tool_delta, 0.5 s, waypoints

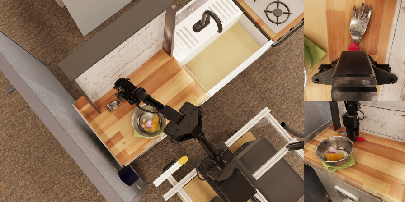R -79 1181 263, -1 100 0, -67 -1 74, 21. Camera 1194, 1 98 20, 100 -1 0

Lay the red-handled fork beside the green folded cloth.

R500496447500500500479
